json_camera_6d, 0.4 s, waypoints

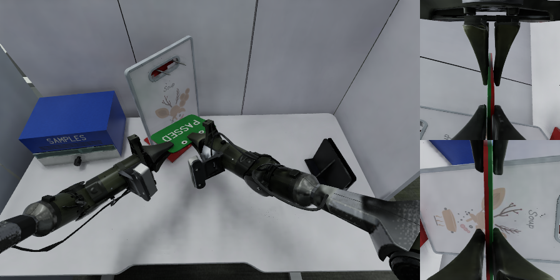R -44 -6 591, -68 -35 65, -14 -80 -58, 5. L -102 20 568, 73 -47 49, 13 81 58, 5. Camera 699, -2 -63 -78
{"right": {"position": [-0.044, -0.006, 0.591], "rotation": [-0.723, 0.481, -0.496, -0.137, -0.803, -0.580], "gripper": 0.005}, "left": {"position": [-0.102, 0.020, 0.568], "rotation": [0.667, 0.358, -0.653, 0.133, 0.806, 0.577], "gripper": 0.005}}

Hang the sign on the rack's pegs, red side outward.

{"right": {"position": [-0.043, -0.007, 0.591], "rotation": [-0.723, 0.478, -0.498, -0.133, -0.804, -0.580], "gripper": 0.034}, "left": {"position": [-0.102, 0.019, 0.569], "rotation": [0.668, 0.356, -0.653, 0.134, 0.806, 0.576], "gripper": 0.000}}
